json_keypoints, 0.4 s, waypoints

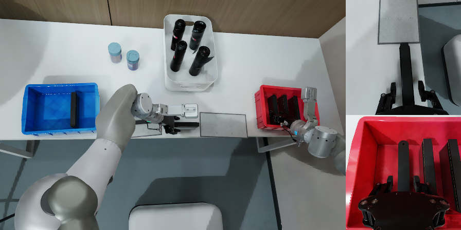R 574 -357 46, 61 -2 -80, -3 -100 0, 38. L 522 66 43, 1 -60 -80, -100 -2 0, 41. Camera 298 210 875, 29 -15 -94, -2 -99 15
{"right": {"points": [500.9, -354.8, 141.8, 574.6, -327.8, 46.5, 572.7, -386.0, 46.3]}, "left": {"points": [520.4, 138.9, 138.1, 491.4, 65.8, 42.5, 552.3, 66.9, 42.6]}}

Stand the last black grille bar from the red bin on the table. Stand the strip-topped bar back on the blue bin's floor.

{"right": {"points": [500.2, -354.3, 140.2, 572.9, -341.7, 44.6, 572.2, -370.1, 44.5]}, "left": {"points": [520.2, 138.9, 134.6, 507.4, 66.2, 39.0, 535.5, 66.7, 39.0]}}
